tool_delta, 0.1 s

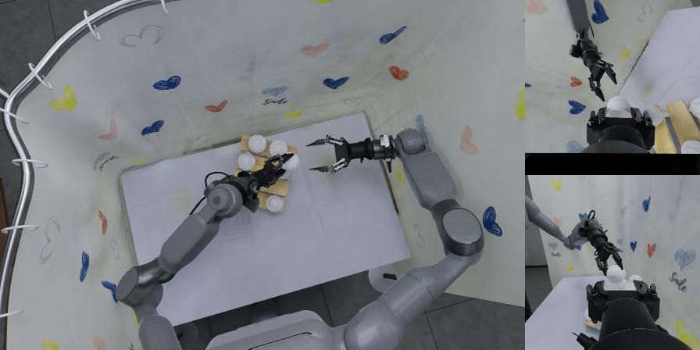R 152 1296 311, -98 20 -10, -11 -3 99, 76. L 84 1303 298, 68 53 50, -24 81 -53, 61. Camera 1587, 0 98 19, 100 0 0

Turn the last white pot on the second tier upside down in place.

R496496503494508508501 L496497502504503490489
